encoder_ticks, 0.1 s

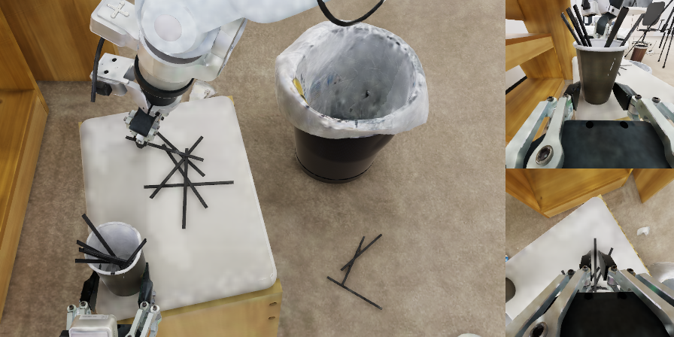R joints 61 74 -107 86 148 -37 18, 584 -36 439, 28 15 -95, 47 -88 0, 14. L joints 81 -58 -30 -126 -24 19 24, 434 95 455, 75 -62 -23, -64 -77 0, 56. Camera 130 149 1138, 39 -33 -86, -64 -77 0
2738,2886,833,3022,3729,1623,2258,14,2974,1392,1706,610,1770,2260,2316,56

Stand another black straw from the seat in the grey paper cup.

2735,2887,831,3023,3729,1626,2258,12,2974,1392,1706,610,1770,2260,2316,51
